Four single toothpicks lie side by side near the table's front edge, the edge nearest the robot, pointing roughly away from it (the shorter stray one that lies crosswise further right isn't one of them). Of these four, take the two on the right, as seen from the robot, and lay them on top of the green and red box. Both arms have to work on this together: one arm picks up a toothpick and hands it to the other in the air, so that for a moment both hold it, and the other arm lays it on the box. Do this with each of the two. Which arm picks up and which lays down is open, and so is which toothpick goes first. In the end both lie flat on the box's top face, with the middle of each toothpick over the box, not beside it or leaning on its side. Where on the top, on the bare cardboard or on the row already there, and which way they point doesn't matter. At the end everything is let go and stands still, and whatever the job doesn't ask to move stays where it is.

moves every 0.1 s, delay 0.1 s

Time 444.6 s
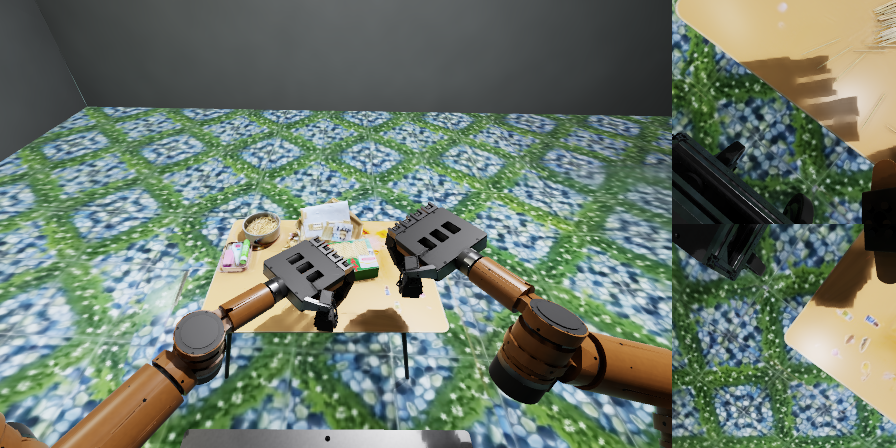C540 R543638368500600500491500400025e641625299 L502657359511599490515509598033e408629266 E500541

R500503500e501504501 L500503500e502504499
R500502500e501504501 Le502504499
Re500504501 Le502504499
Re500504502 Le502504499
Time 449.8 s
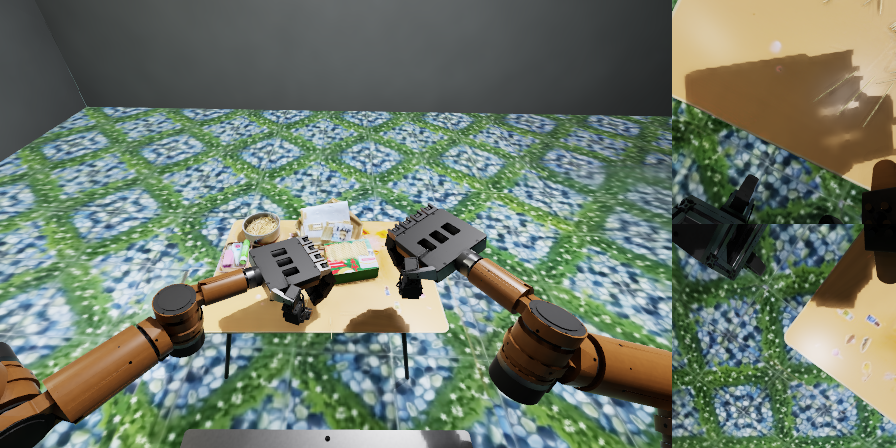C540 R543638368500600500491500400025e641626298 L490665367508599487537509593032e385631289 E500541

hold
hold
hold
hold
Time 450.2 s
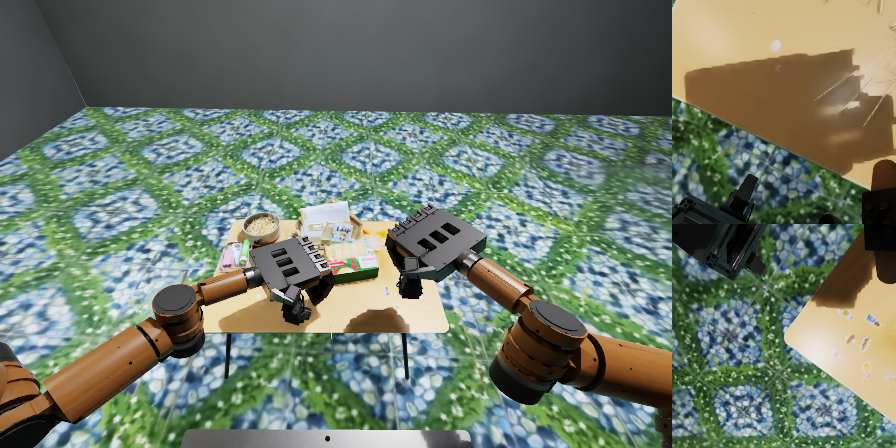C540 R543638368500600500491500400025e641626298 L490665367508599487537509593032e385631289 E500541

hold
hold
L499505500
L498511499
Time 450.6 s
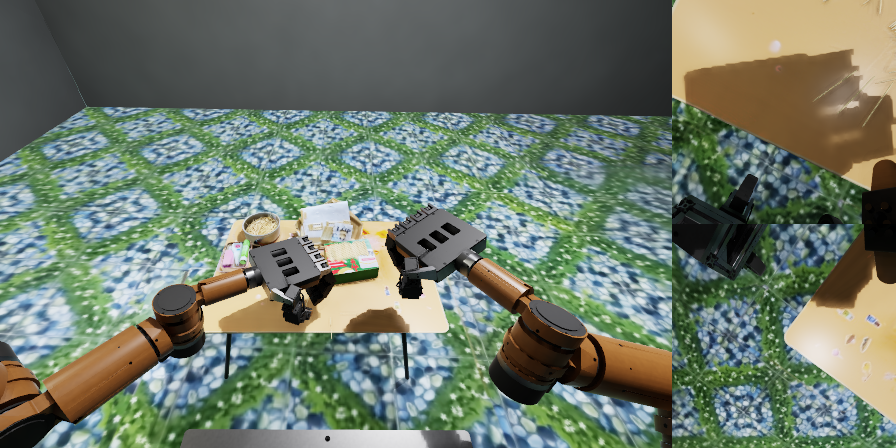C540 R543638368500600500491500400025e641626298 L490665367508599488537509593032e386631288 E500541

L498514498
L498514498
L499510498
L500507499
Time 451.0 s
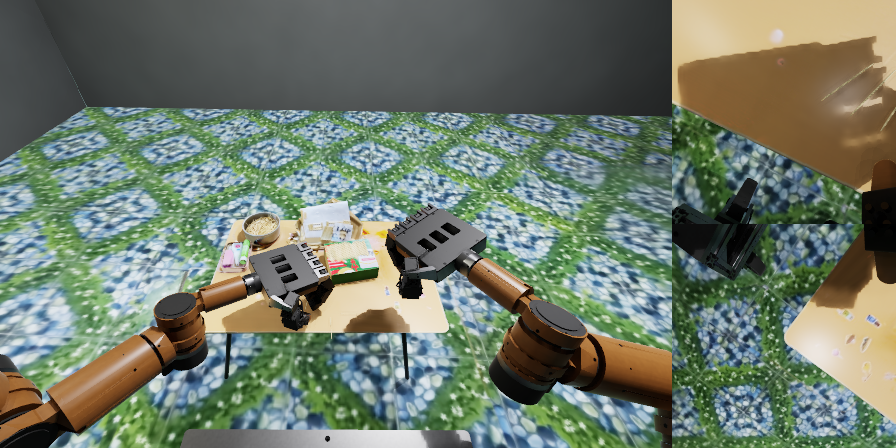C540 R543638368500600500491500400025e641626298 L489671367508599488537509593032e389632285 E500541

L500506500
L500505500
L500503499
hold
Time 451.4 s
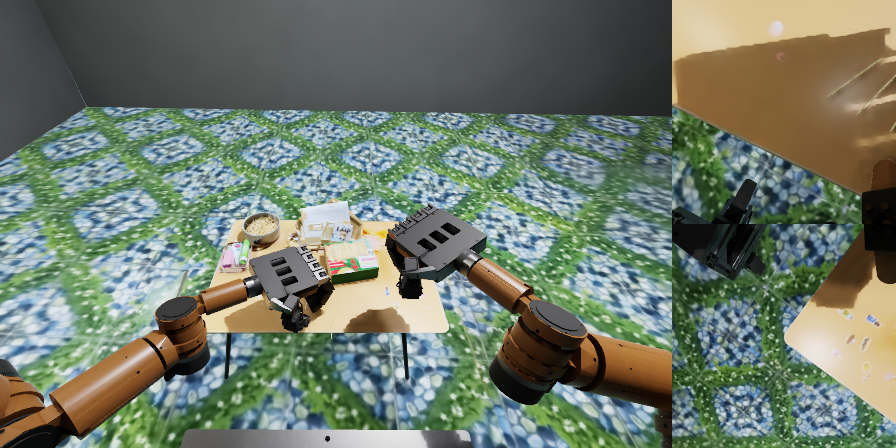C540 R543638368500600500491500400025e641626298 L489672367508599488537509593032e390632284 E500541

hold
hold
L500500496
L500500493
L500501489
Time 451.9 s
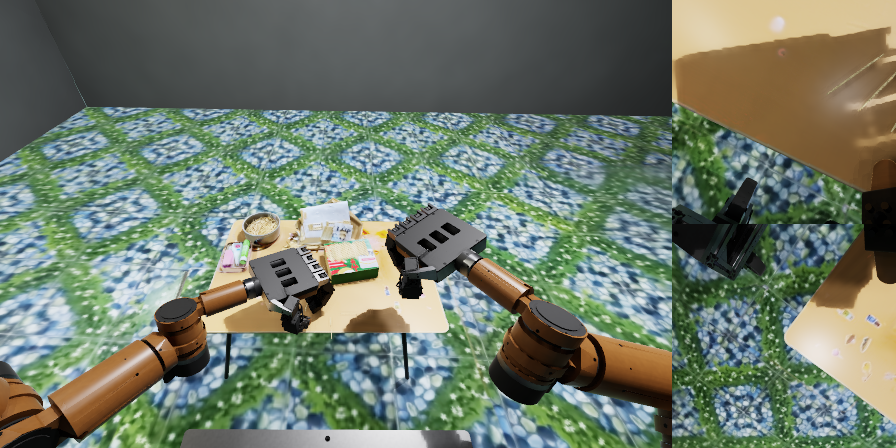C540 R543638368500600500491500400025e641626298 L489673366508599487537509593032e390632283 E500541

L500501486
L500501484
L501501484
L501501483
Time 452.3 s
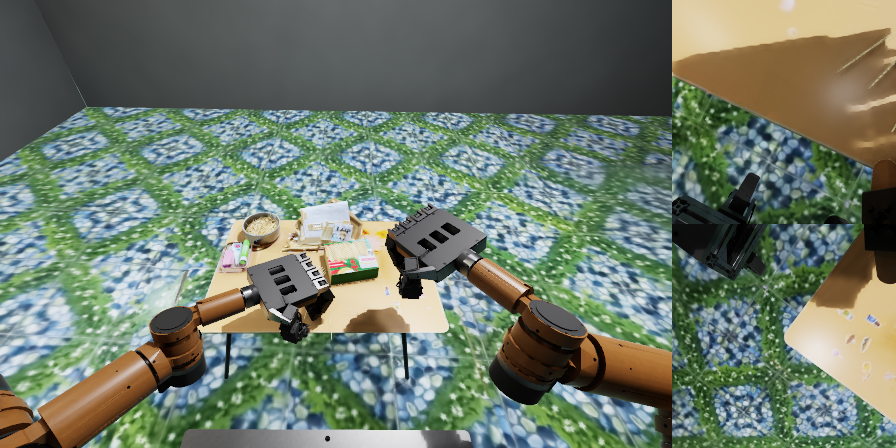C540 R543638368500600500491500400025e641626298 L489673360508599488537509593032e388634279 E500541

L500501482
L500501482
L501501482
L501501484e491502492
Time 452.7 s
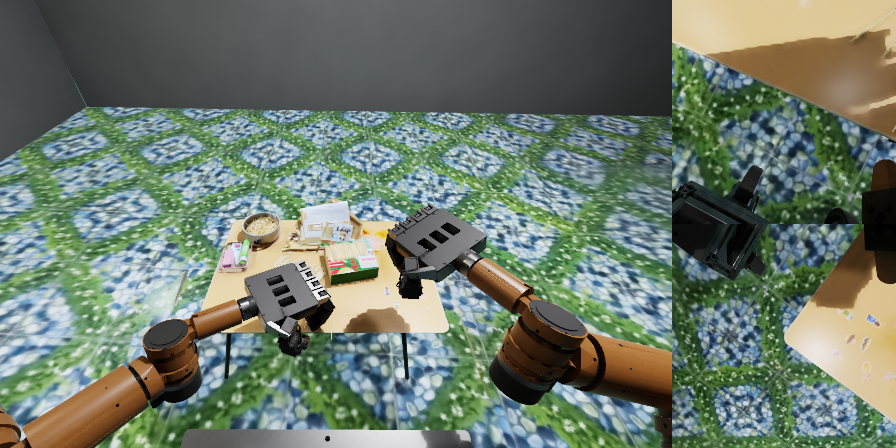C540 R543638368500600500491500400025e641626298 L489673352508599488537509593032e385635274 E500541

L500501485e491501494
L500501488
L500501490
L500501494
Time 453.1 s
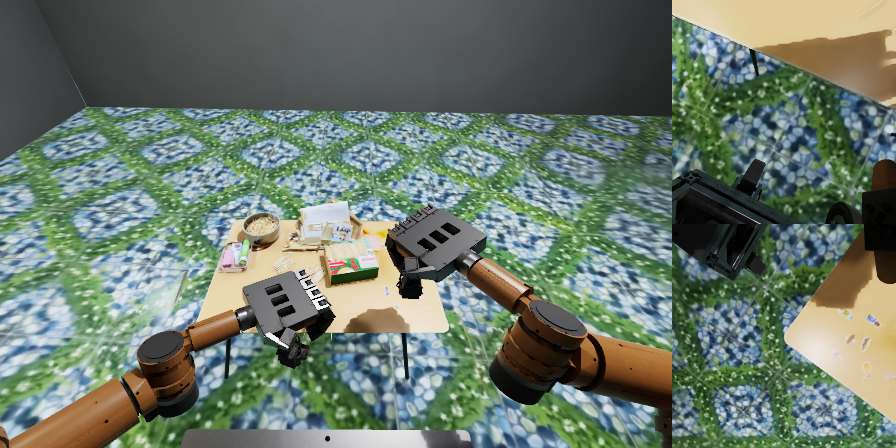C540 R543638368500600500491500400025e641626298 L489673347508599487537509593032e383635271 E500541

hold
L500496500
L500491500
L500494501
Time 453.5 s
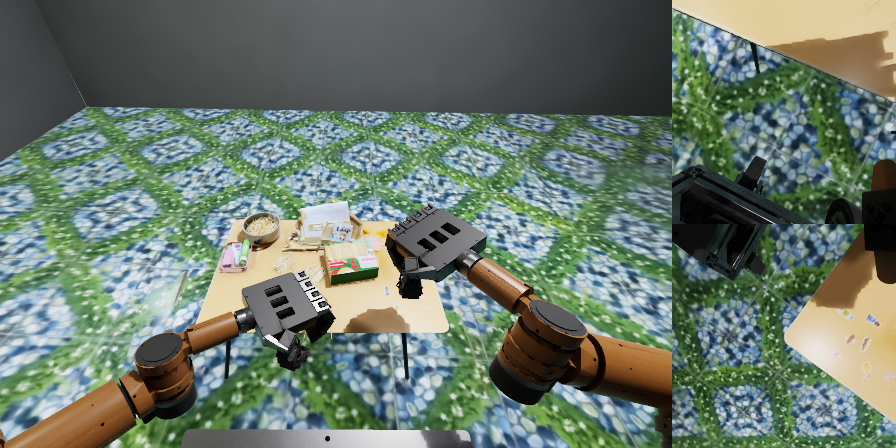C540 R543638368500600500491500400025e641626298 L489672346508599487536509593032e382635270 E500541

hold
hold
hold
L500497500501502501493
L500493499503503501493
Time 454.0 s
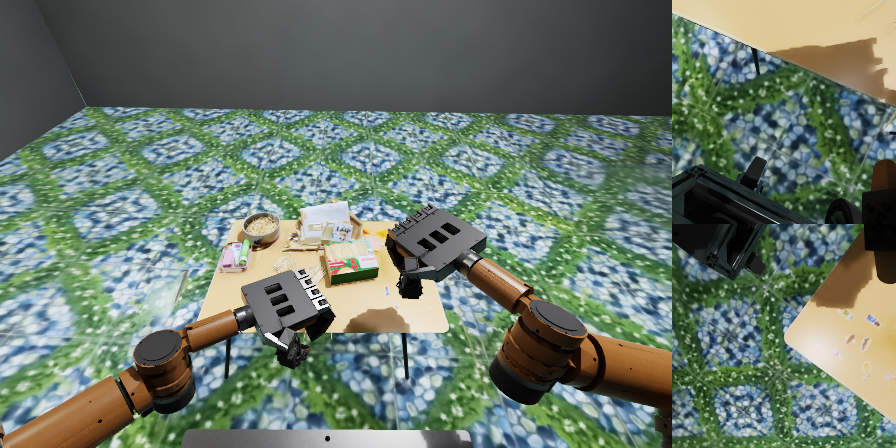C540 R543638368500600500491500400025e641626298 L489670346508599487537509592029e380635273 E500541

L500492500505504502500e494499507
L501493499504504502500
L500495500512511504500
L500497498519518507500
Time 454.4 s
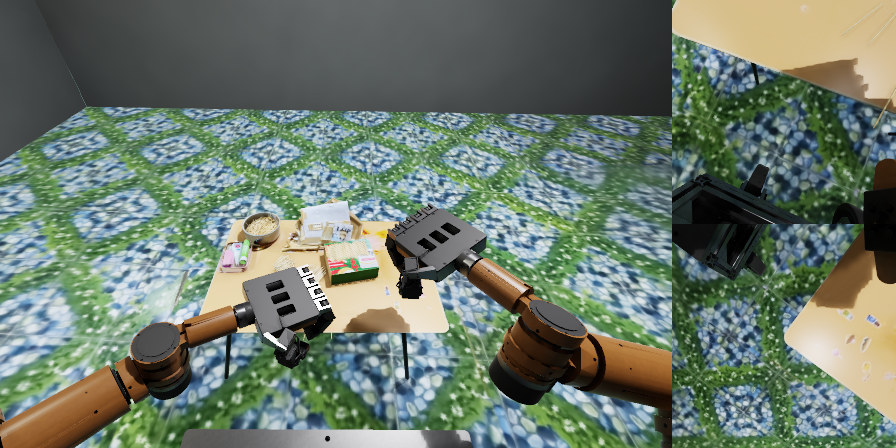C540 R543638368500600500491500400025e641626298 L489667345505600492541505591025e377634276 E500541

L500498495521521508500
L499498495524523509500
L499499495525524510500
L499500494526525510500
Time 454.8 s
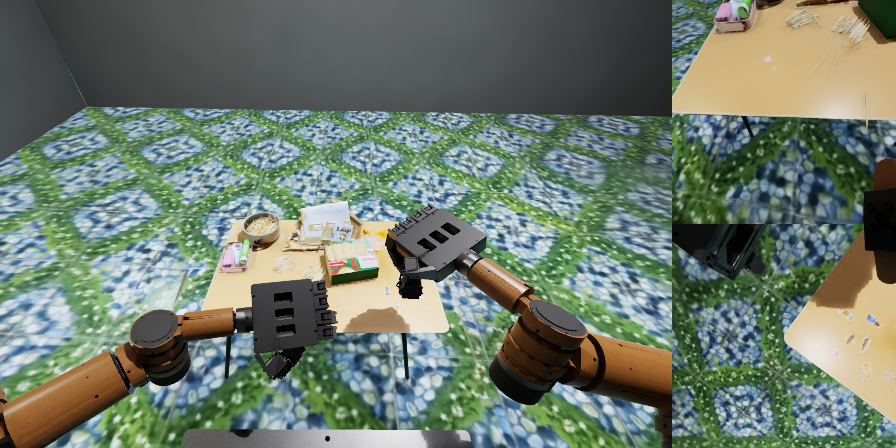C540 R543638368500600500491500400025e641626298 L489666343495595531572482567025e374633284 E500541

L499501496526525510500
L499502497525525510500
L499505498524523510500
L499508499523522509500
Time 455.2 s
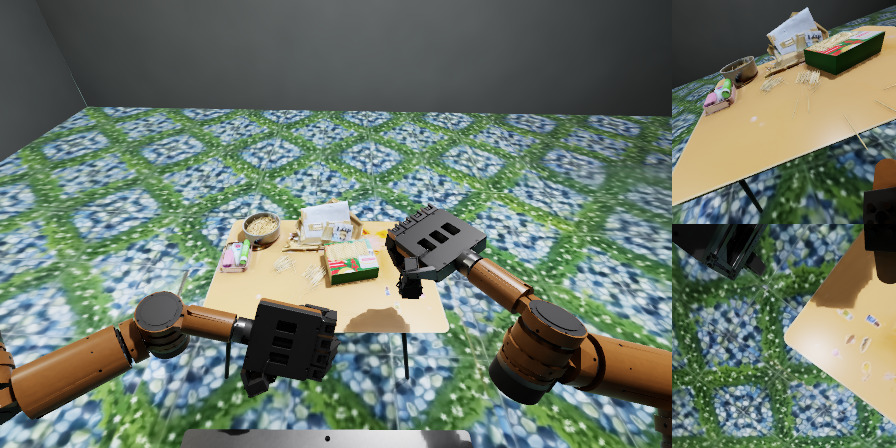C540 R543638368500600500491500400025e641626298 L489667341500575566594477526025e371629295 E500541

L499511499522522509500e504493515
L499513500521521509500e506494513
L499512501519518507500
L499511501518517507500
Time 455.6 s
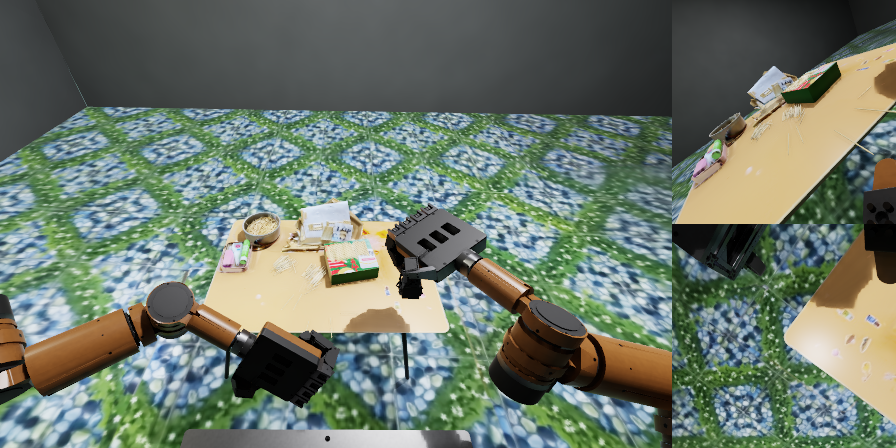C540 R543638368500600500491500400025e641626298 L488672341517550585598488487025e372625302 E500541

L499510501512512505500
L499508501507507503500
L499507500505505502500
L500506501504504502500
